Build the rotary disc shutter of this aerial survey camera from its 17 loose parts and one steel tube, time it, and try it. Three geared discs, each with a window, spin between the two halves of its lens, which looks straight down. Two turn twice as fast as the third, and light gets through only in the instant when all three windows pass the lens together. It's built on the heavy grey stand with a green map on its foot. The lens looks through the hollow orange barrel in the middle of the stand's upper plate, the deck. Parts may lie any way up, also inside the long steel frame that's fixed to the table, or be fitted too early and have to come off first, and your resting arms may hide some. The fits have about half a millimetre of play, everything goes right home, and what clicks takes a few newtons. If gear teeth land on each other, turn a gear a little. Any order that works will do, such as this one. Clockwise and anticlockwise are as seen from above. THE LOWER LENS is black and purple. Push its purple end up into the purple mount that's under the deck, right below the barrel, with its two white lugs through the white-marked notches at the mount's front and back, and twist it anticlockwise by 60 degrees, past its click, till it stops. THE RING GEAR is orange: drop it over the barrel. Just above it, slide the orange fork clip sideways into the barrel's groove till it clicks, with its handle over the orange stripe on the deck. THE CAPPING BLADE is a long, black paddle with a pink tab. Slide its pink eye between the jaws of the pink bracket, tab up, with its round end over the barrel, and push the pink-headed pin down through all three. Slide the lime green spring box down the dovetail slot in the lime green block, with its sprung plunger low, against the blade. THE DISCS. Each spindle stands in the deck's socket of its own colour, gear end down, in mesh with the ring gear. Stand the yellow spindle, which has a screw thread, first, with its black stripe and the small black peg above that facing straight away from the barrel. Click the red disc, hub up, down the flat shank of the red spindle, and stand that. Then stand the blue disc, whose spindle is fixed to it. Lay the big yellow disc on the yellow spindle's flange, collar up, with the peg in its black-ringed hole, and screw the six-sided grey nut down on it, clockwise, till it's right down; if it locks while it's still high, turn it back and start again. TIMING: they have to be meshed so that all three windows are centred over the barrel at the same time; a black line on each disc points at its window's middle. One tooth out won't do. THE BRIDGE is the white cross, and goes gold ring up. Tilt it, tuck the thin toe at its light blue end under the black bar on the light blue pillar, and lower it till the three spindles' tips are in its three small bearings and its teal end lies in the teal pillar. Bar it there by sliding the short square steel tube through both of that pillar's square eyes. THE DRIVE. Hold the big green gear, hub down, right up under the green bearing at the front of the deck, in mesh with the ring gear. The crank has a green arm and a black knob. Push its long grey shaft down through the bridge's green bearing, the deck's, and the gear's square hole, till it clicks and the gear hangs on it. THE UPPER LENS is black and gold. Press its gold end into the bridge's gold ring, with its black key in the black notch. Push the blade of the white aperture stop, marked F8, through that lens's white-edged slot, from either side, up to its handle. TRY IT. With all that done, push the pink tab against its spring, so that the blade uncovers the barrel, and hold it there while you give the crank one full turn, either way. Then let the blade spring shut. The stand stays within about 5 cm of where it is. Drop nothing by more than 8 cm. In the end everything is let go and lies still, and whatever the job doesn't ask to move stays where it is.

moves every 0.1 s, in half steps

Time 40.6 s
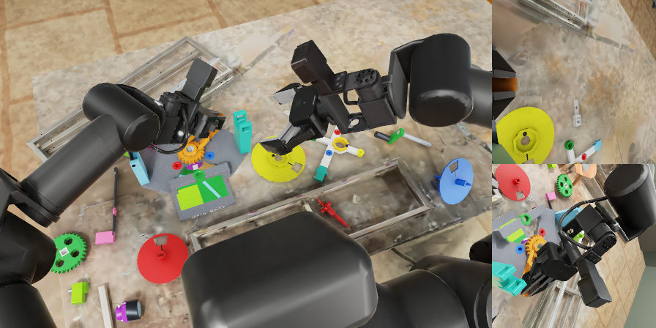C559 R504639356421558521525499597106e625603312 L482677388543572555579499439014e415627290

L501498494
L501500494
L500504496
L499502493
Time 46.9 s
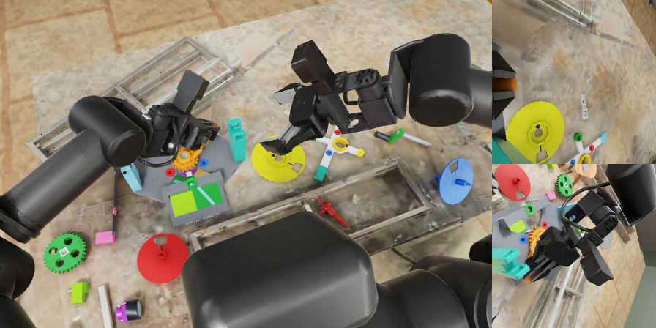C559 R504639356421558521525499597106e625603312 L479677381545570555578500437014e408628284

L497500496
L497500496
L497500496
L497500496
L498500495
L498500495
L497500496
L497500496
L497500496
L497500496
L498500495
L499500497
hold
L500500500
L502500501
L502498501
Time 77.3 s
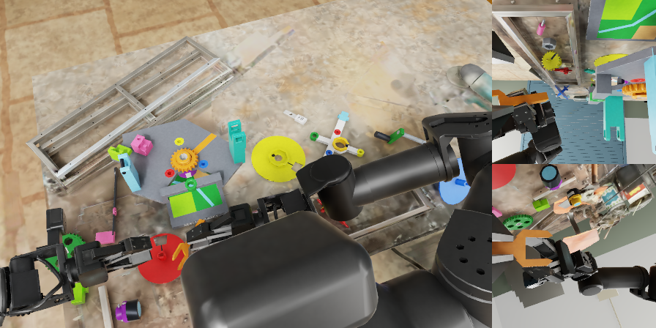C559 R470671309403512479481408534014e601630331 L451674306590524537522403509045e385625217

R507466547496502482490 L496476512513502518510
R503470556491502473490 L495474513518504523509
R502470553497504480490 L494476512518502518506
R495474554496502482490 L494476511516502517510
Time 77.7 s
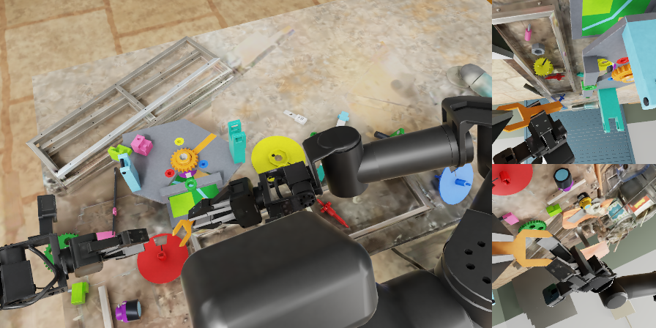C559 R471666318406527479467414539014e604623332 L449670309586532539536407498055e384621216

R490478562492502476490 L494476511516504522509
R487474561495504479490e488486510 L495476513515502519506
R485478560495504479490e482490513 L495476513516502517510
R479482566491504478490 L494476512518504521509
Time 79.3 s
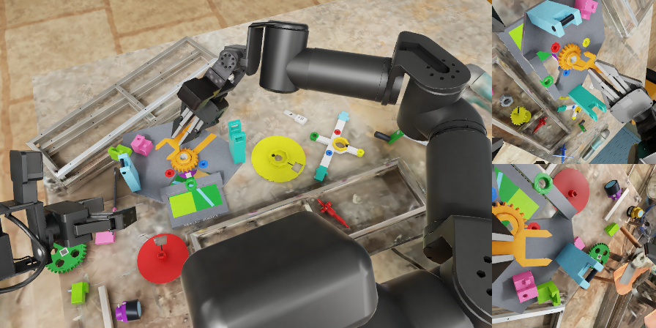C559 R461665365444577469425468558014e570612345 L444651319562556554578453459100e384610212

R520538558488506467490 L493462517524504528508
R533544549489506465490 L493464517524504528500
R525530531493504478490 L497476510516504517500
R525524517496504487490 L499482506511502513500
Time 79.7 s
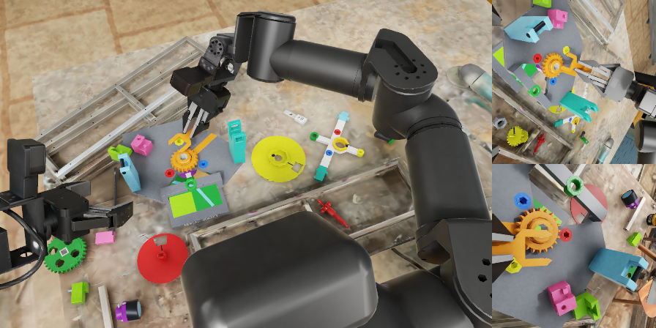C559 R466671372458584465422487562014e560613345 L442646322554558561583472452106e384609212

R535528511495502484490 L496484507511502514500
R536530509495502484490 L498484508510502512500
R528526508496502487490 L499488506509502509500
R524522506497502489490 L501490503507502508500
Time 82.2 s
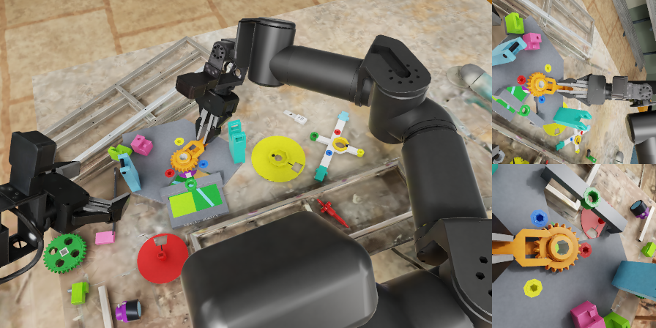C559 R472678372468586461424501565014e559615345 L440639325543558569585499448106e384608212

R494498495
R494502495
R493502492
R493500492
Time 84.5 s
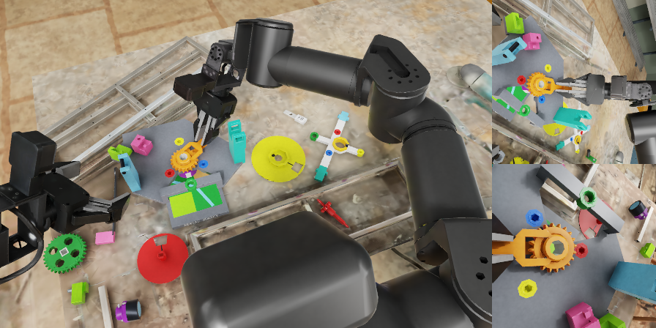C559 R471678371468586460423501564014e559615345 L440639325543558569585499448106e384608212

R497498501
R495500502
R496502500
R499504497
R500500496
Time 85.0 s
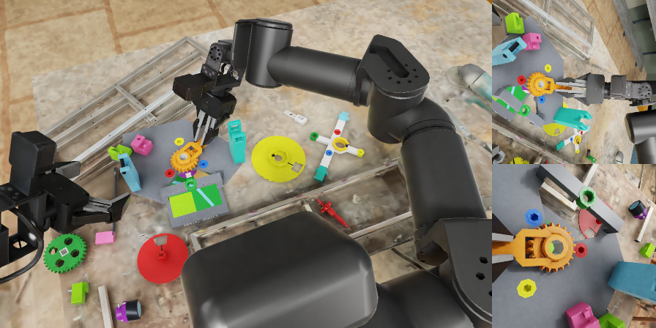C559 R471678371468586461423501564014e559615345 L440639325543558569585499448106e384608212

R501498494
R500496496
R496494498
R494498495
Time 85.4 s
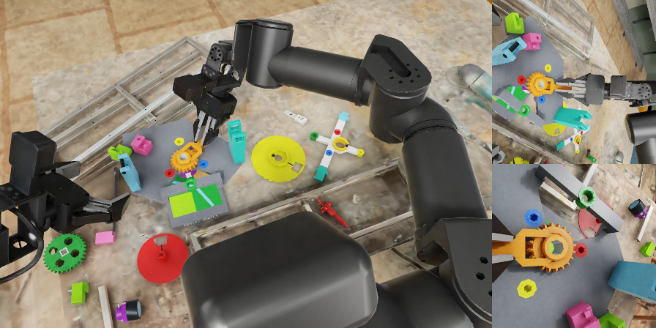C559 R471678371468586461424501565014e559615345 L440639325543558569585499448106e384608212

R493500492
R495500493
hold
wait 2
R496498495
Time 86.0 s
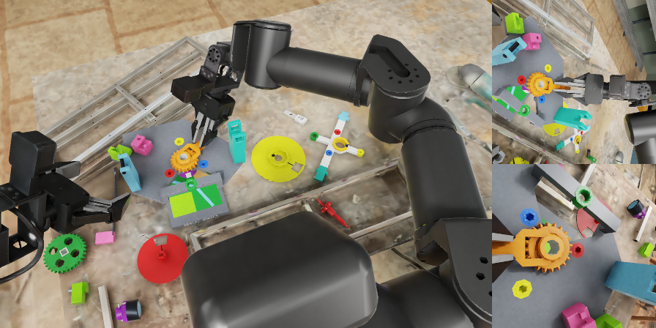C559 R470678370467586461423500564014e559615345 L440639325543558569585499448106e384608212

R491498491
R489498487
R486498484500498500490
R484498483
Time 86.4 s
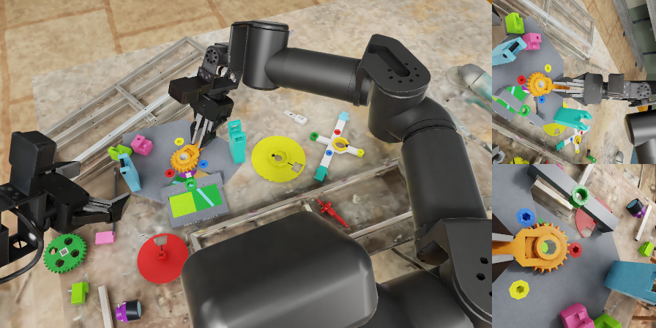C559 R470678369468586461424501565014e559614345 L440639325543558569585499448106e384608212

R484498483
R482500479
R483498480
R489498487
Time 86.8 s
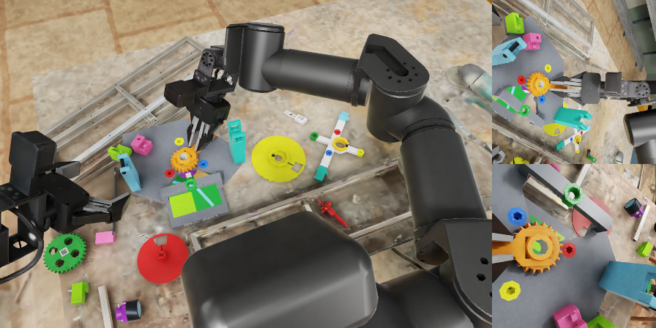C559 R468678367468587461424501565014e558614345 L440639325543558569585499448106e384608212

R490498488
R490498488
R492498489
R491498491
R491498491
R492498489
R492498489
R491498491
R491498491
R492498489
R490498488
R489498490
R490498488
R490498488
R490498488
R490498488
R490498488
R490498488
R490498488
R490498488
R490498488
R490500488
R490498488
R490498488
R490498488
R490498488
R490498488
R496498495501496498490
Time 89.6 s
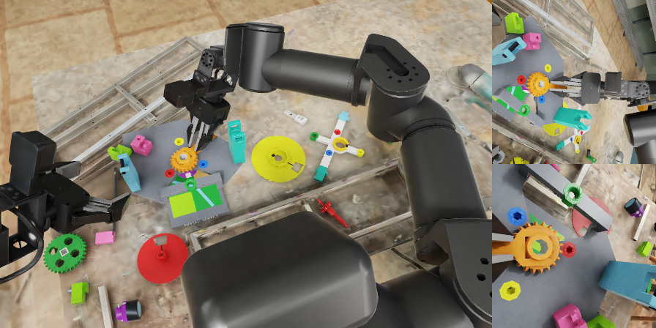C559 R468678367469587461424502565014e558614345 L440639325543558569585499448106e384608212

R504498502505498496490
hold
R503496504
R502494501
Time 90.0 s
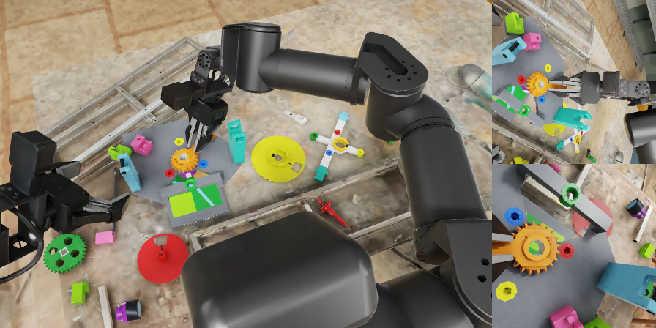C559 R467678366470588462423501564014e557613345 L440639325543558569585499448106e384608212

R499498502
R498500504
R499502502
R502504501
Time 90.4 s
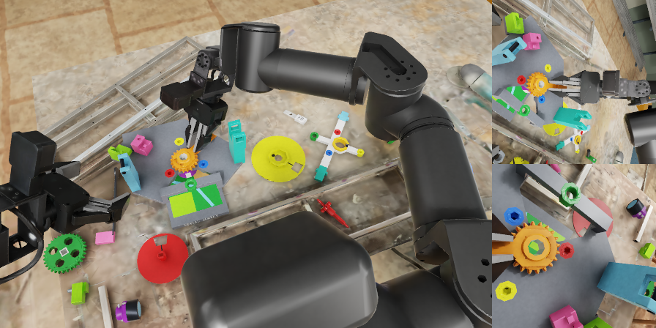C559 R467678366471588462423502564014e557613345 L440639325543558569585499448106e384608212

R503500499
R504498497
R501496498
R498494499
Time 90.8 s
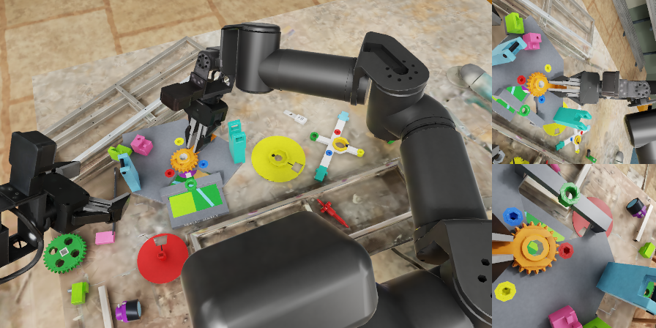C559 R467678366470588463424501564014e557613345 L440639325543558569585499448106e384608212

R496498498
R496500495
R496500495
R496500495
R496500495
R496500495
R496500495
R496500495
R496500495
R496500495
R496500495
R496500495
R496500495
R496500495
R496500495
R496500495
R496500495
R496500495
R496500495
R496500495
R496500495
R496500495
R496500495
R496500495
R496500495
R496500495
R496500495
R496500495
R496500495
R496500495
R496500495500500500516 L487528500496510507491
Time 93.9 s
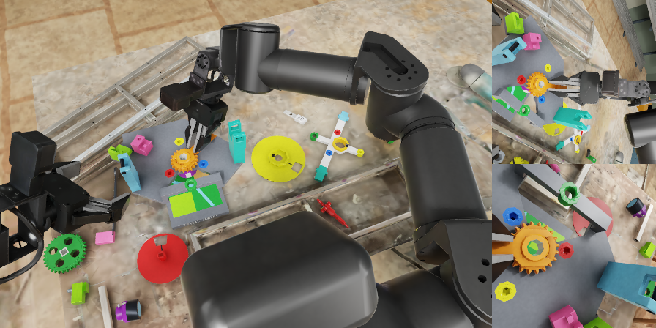C559 R467678366470588463424502565015e557613345 L440639325544558569584500446105e384609212

R496500495500500500516 L473554500491520513491
R497498496500498500513 L473554500490516511494
R509482514 L473552500492516512489
R514468521 L469562500490520515491
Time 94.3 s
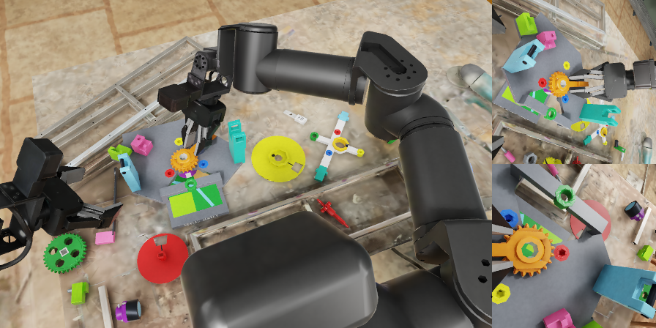C559 R467676365471588462423503564028e557612345 L434650325546567559575506434093e384612215

R511466522 L475556501490516511493
R510464519 L476554499490516511489
R512460520 L469562500490520515490
R510464519 L475554501492516512493
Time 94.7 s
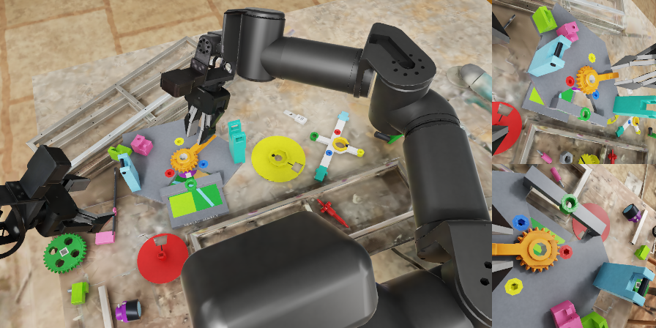C559 R469670368471588462423502564028e559610345 L428661325546575548565508425080e383617219

R503476511499514506505 L478554500493516510489
R501484503497524510505 L471562499491520513491
R503488499498520508500 L477556497490516511494
R502488496500518509505 L476556499490516511489
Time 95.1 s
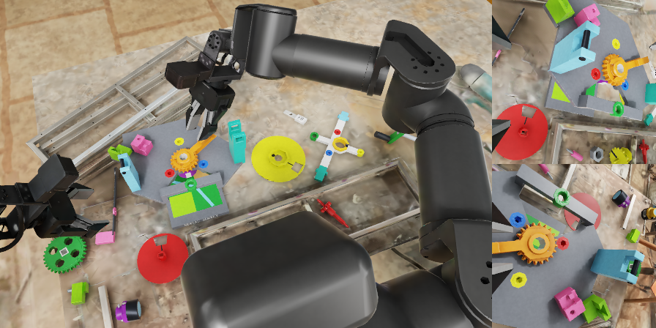C559 R469667369461585466432499574033e565609345 L423672325544581537554509416069e383622223

R500486496499524511500 L469562500490520515490
R504488497498520508500 L475554501492516512493
R505486494497518510509 L475552501492516512489
R507482490496524512508e544514493 L469560500490520515490
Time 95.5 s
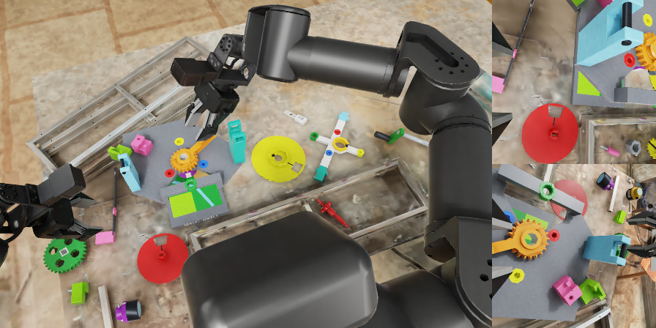C559 R469664368450582472445496584041e572609345 L417683325540588526540509409056e384627227

R509484491496520507505 L476554499492516512494
R512478486497520510511 L473554500492516512500
R517472484497524510511 L467560499490520515500e509534525
R520476488498520508507 L473554500491516513500e509532522
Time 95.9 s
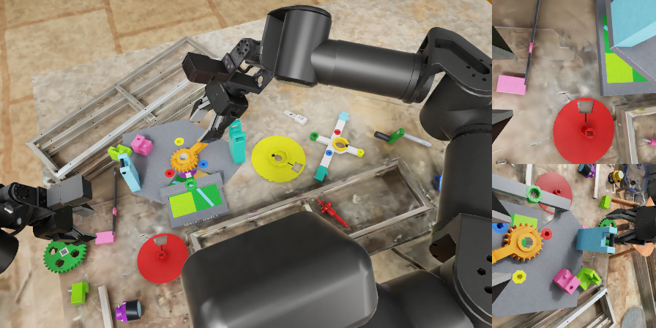C559 R471660365440577479460495592053e582610343 L411695325533593516527507404052e385632232

R523474482498518508514 L476554499492516512500
R533468476497524510512 L470560498490520515500
R532470483500520509508 L474552498492516512500
R538468479498518508516 L488526501495506504500
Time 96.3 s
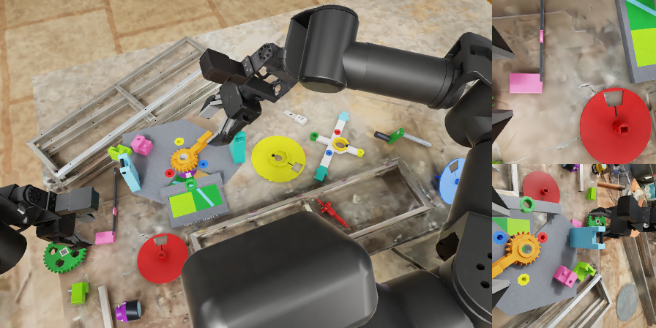C559 R477654361433573487475494597067e592610339 L406704325527596508515504401052e387636236

R546464472497524510514 L496508500
R541468481500520509509
R544470480498518508518
R550466477497522510516
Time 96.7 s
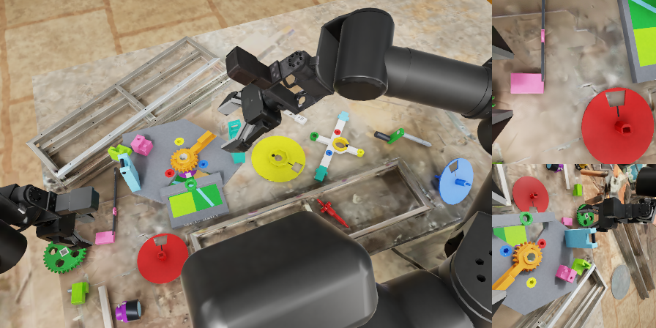C559 R485647356426567496490495599088e604610333 L406705325526596507514504401052e387636237

R550468481500520509511
R544476485499518506515
R538480488499516506512e542504463
R531482492499514506509e535504467
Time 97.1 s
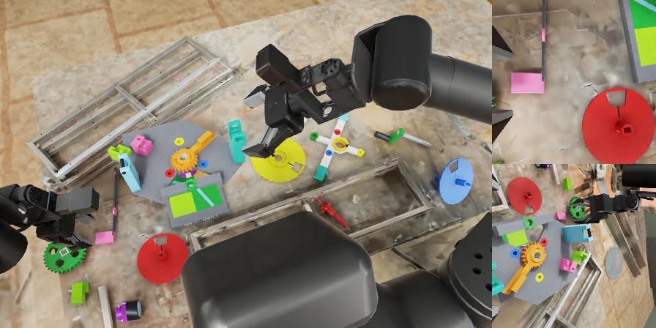C559 R494642353423563505503496600105e614609325 L406705325526596507515503401052e387636237

R527488491500512504500
R522490493500510504500
R513492498
R511496501499508502500
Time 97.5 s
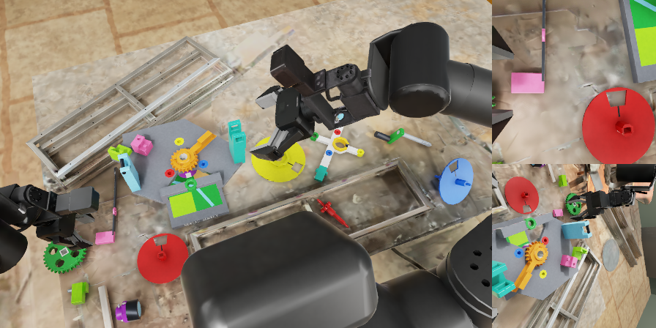C559 R497640352422562509509497600106e618609321 L406705325526596507515503401052e387636237

R512494502500512504500
R517494502499512506500
R517496502497512505500
R516496504498514504500
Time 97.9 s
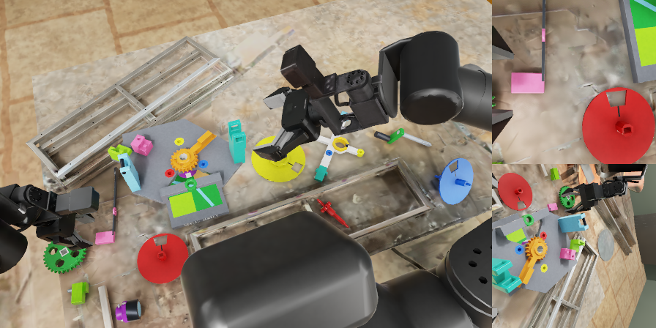C559 R500639352420558516519499598106e622609316 L406705325526596507515503401052e387636237

R511498501501508503500
R504498500
hold
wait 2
L509516505499500502495
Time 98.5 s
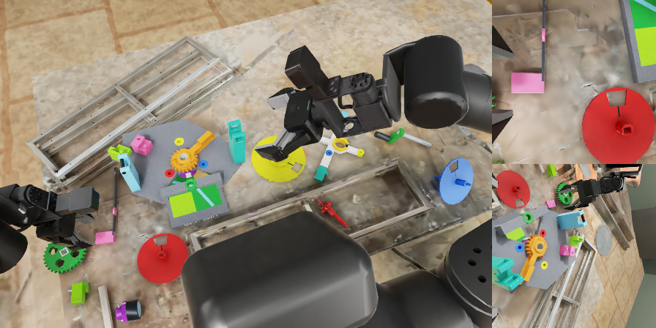C559 R501639352420558518521499598106e623608315 L406706325526596507515503401052e387637237

L515530506500500504495
L516524504
L511522501
L508522502
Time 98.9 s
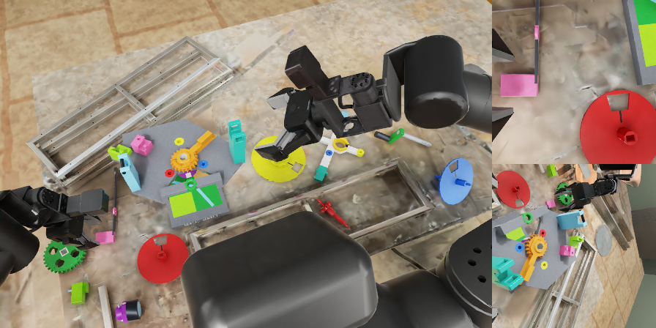C559 R501639352420558518521499598106e623608315 L408710326524597507515504401048e388639238

L507520499
L504516500
L506516501
L504516500
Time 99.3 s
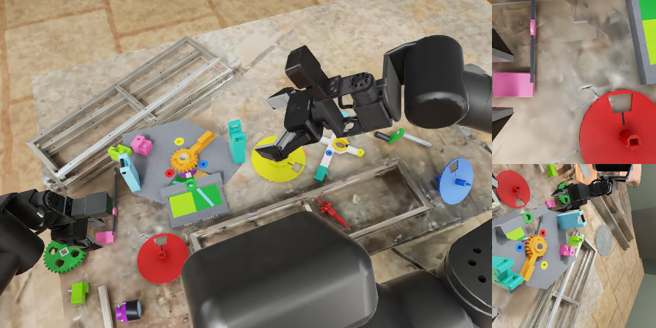C559 R501639352420558518521499598106e623608315 L409714326524597507515503401048e389640239

L504516500
L504510500
L504508500
L504508502
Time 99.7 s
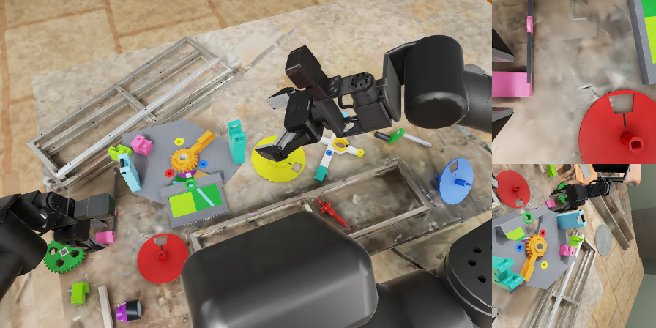C559 R501639352420558518521499598106e623608315 L409715326524597507515503401048e389641240

L503508499500500500460
L503504499500500500460
L502502501500500500465
L502500501500500500474
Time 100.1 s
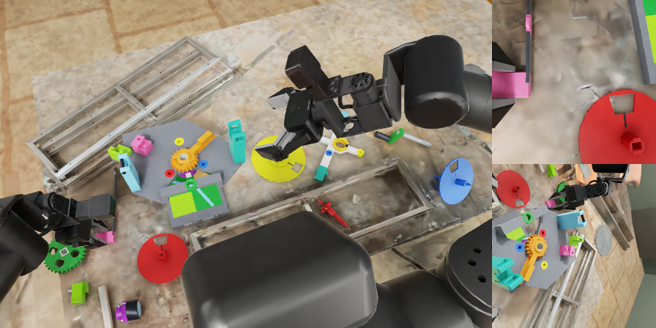C559 R501639352420558518521499598106e623608315 L409716326524597507515503401027e389641240

L500500500500500500474
L500502500500500500474
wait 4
L500476500
L500450500
L488428519510512507490
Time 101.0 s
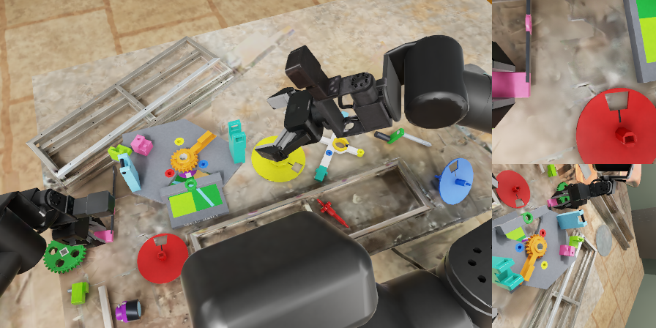C559 R501639352420558518521499598106e623608315 L409711326523597506513503401027e388639239

L473422535521522516490
L469422542525524517490
L469426542525524517490
L473428543525524517490
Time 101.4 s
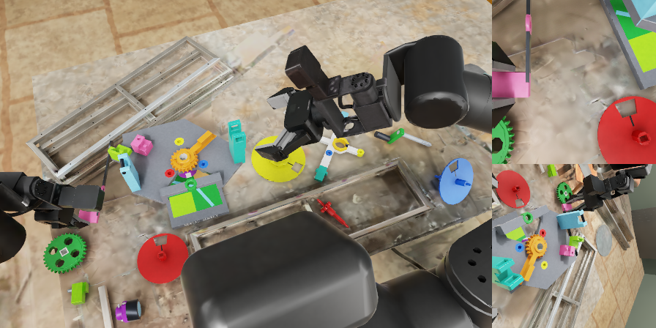C559 R501639352420558518521499598106e623608315 L403697334514597519494520402027e387634239

L473428543525524517490
L473428543525524517490
L471430543525522517490
L474432545525522517490
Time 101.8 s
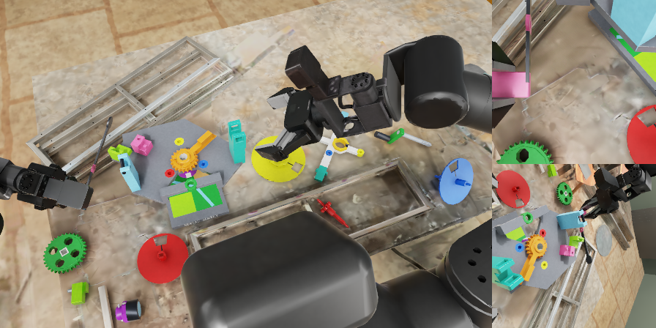C559 R501639352420558518521499598106e623608315 L399684342506594534474534410027e385631240

L477434544523524516490
L480436544523524516490
L481438544525524517490
L484442544525524517490
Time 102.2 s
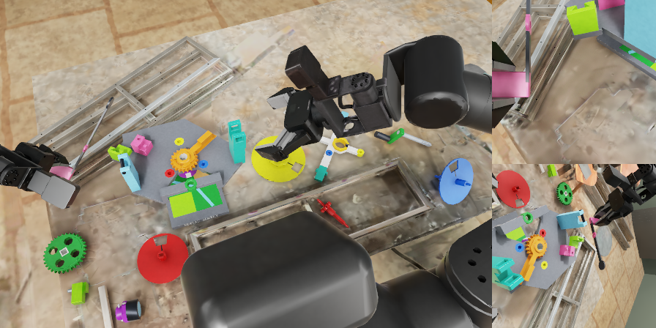C559 R501639352420558518521499598106e623608315 L395672351502588548453543423027e385628242

L487444543525524517490
L490446542523524516490
L492448541523522516490
L495452540525522517490
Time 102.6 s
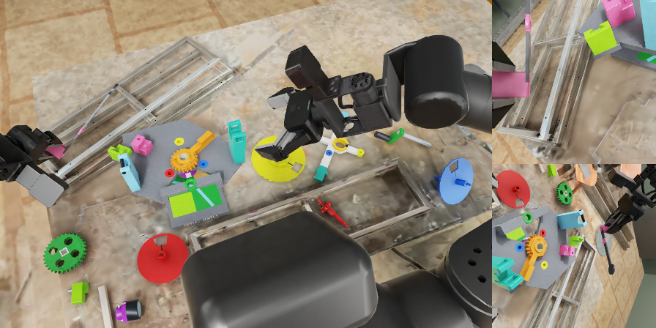C559 R501639352420558518521499598106e623608315 L393663359501578562435548441027e385626245

L500458538523524516490
L504464536522524518490
L506466537523524516490
L511472535523524516490
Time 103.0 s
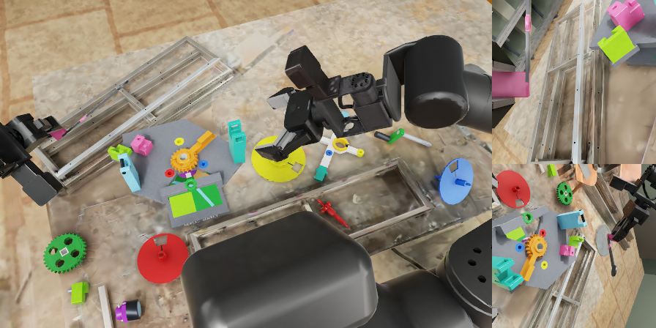C559 R501639352420558518521499598106e623608315 L393657367504567574420546462027e385625248

L512476533523524516490
L518482530523524516490
L524486528523524516490
L529496526522524518490
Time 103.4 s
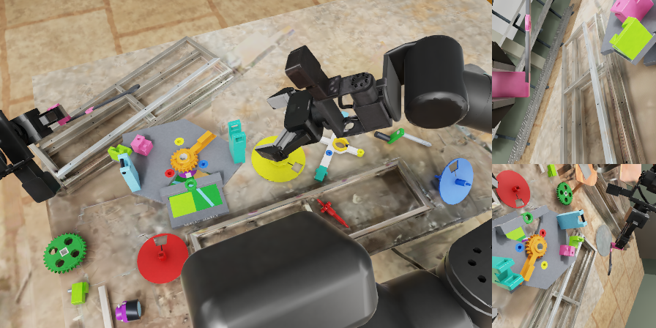C559 R501639352420558518521499598106e623608315 L396654374510554583409540485027e386625248

L533504524522524518490
L540512523521526516490
L542516519521526516490
L547524518521524516490
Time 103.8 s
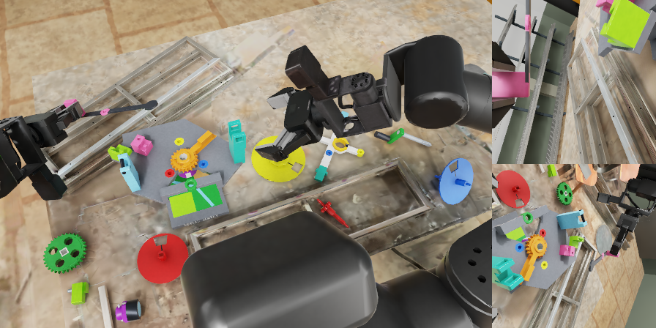C559 R501639352420558518521499598106e623608315 L402655378518543588405530505027e386628248

L551530515520524517490
L557538512519524516490
L552538509518522514490e512536502
L540532505513516509490e512532504
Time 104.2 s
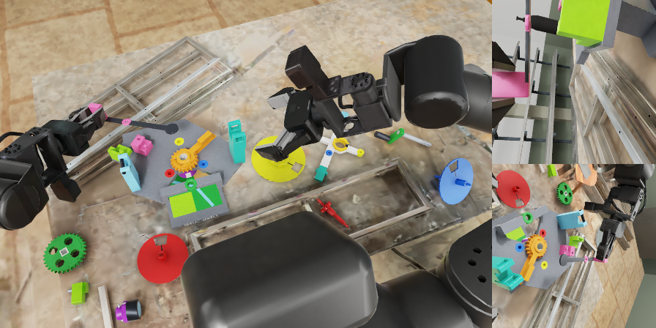C559 R501639352420558518521499598106e623608315 L413663381530532590405514526027e388634249

L529524504509510505490
L523516503509508505490
L521518502507508504490
L518516500505506503490
